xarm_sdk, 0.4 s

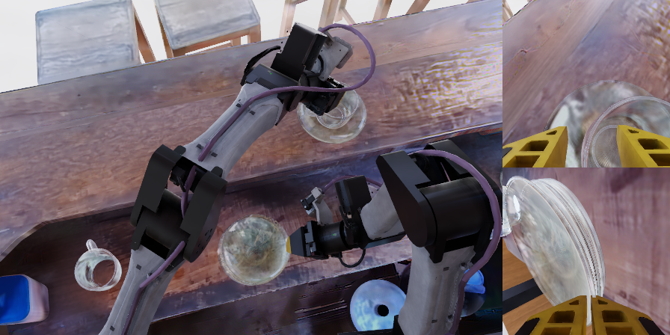R 212 -81 47, 0 75 -66, -1 -66 -75, 2. L 495 -171 207, 37 -60 -71, -74 -65 16, 34. Camera 50 17 940, 36 -3 -93, -8 -100 0
right.set_servo_cartesian([212.3, -81.2, 46.9, -131.3, 0.3, -0.3])
right.set_gripper_position(21)
left.set_servo_cartesian([494.8, -170.7, 206.8, 167.4, -43.6, -40.2])
left.set_gripper_position(305)

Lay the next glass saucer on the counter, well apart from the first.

right.set_servo_cartesian([218.2, -76.6, 61.8, -131.3, -1.3, -0.3])
right.set_gripper_position(0)
left.set_servo_cartesian([474.2, -144.8, 234.2, 167.8, -42.8, -40.9])
left.set_gripper_position(361)
